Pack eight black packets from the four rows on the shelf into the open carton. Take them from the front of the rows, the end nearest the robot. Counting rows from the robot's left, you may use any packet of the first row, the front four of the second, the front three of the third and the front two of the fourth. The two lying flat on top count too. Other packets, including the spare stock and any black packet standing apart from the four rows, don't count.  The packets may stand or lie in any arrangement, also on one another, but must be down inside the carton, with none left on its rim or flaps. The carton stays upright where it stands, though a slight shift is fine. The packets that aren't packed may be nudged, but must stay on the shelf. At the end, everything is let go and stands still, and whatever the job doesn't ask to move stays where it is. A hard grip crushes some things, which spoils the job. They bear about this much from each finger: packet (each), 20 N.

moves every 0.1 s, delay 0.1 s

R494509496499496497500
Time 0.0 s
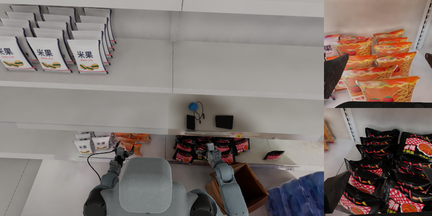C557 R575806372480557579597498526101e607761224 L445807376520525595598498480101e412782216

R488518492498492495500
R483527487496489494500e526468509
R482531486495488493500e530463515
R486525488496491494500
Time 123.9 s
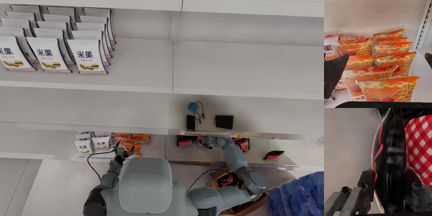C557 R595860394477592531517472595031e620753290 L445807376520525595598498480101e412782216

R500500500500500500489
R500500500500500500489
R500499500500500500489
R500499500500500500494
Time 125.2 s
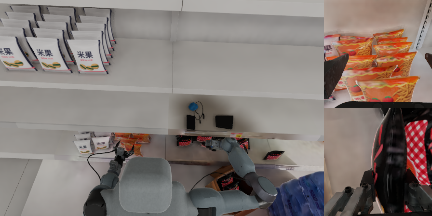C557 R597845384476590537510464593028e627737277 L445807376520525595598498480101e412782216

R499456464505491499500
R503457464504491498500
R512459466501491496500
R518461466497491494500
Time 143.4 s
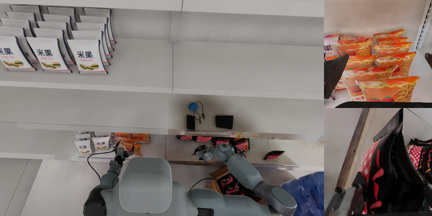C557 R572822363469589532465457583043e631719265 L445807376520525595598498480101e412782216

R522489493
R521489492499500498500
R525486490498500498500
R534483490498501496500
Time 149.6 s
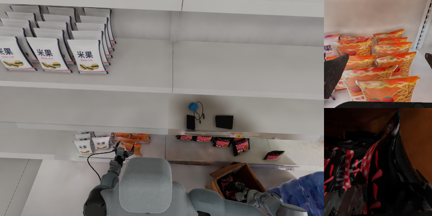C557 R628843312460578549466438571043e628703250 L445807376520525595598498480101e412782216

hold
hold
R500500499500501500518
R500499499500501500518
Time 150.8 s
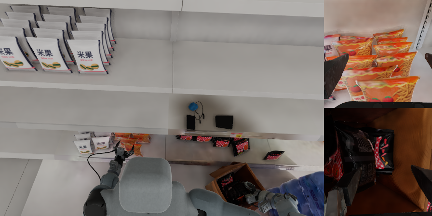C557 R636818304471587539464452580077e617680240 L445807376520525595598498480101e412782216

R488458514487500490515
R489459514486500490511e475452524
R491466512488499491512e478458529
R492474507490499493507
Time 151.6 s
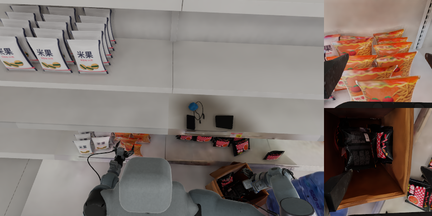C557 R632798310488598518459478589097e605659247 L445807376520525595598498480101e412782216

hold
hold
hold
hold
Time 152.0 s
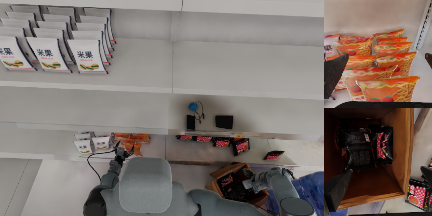C557 R632798310488598518459478589097e605659247 L445807376520525595598498480101e412782216

hold
hold
hold
hold
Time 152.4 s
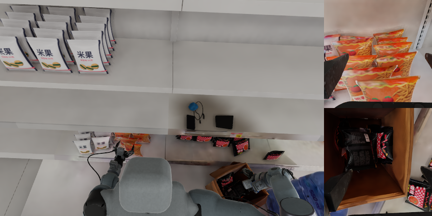C557 R632798310488598518459478589097e605659247 L445807376520525595598498480101e412782216

hold
hold
hold
hold
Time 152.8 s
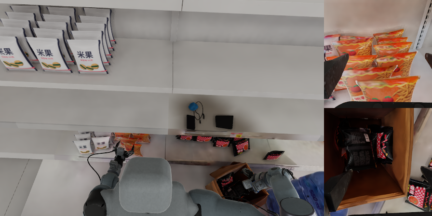C557 R632798310488598518459478589097e605659247 L445807376520525595598498480101e412782216

done
